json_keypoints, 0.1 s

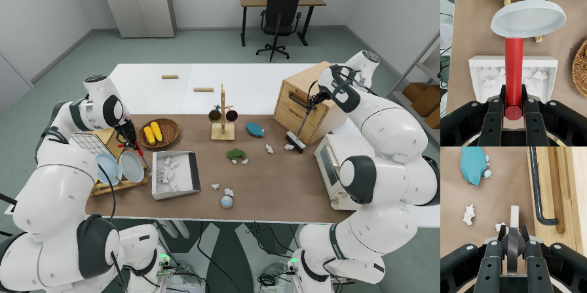R 672 -442 324, 34 21 -92, 50 -87 -2, 20. L 401 426 306, 0 0 -100, 97 24 0, 20. Camera -129 9 965, 63 3 -78, 3 -100 -2
{"right": {"points": [631.8, -467.2, 433.8, 662.2, -424.7, 323.9, 682.0, -459.2, 323.3]}, "left": {"points": [401.1, 426.5, 426.4, 420.5, 431.2, 306.5, 382.1, 421.8, 306.4]}}

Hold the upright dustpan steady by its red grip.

{"right": {"points": [577.7, -374.9, 432.1, 620.8, -351.2, 322.2, 626.5, -370.7, 322.1]}, "left": {"points": [401.1, 426.4, 426.5, 411.2, 428.7, 306.6, 391.4, 423.9, 306.5]}}
